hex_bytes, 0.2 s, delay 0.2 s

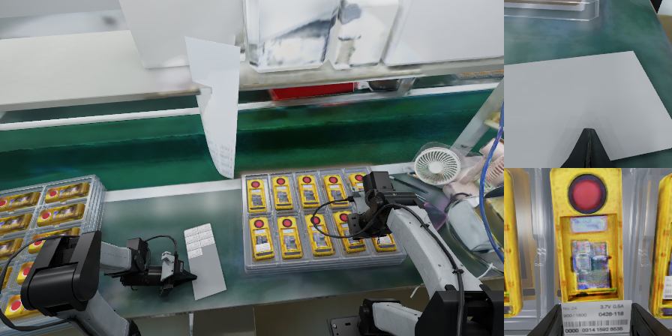R 292 724 368, 0 97 24, 99 -3 10, 44. L -212 833 277, 89 44 11, 13 -3 -99, 0. Camera 847, -3 76 65, 100 3 0

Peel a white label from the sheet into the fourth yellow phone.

7F68018368007D080C993800800800800800800FFF
